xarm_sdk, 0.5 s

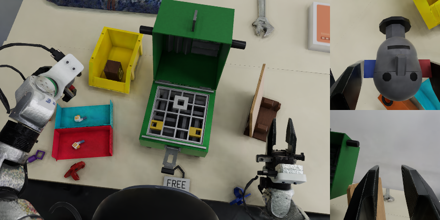R 294 -225 176, 84 9 53, 2 -99 15, 22. L 397 302 86, 63 12 -77, -48 -72 -50, 67. Camera 81 -3 683, 40 4 -92, 11 -99 0
right.set_servo_cartesian([293.9, -225.1, 175.9, 16.0, -56.7, 167.4])
right.set_gripper_position(227)
left.set_servo_cartesian([396.8, 301.7, 85.9, -146.9, -23.3, -47.9])
left.set_gripper_position(700)

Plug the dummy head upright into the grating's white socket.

right.set_servo_cartesian([293.9, -225.0, 176.0, 15.8, -56.6, 167.6])
right.set_gripper_position(234)
left.set_servo_cartesian([385.3, 228.3, 138.7, -141.8, -6.0, -84.6])
left.set_gripper_position(588)
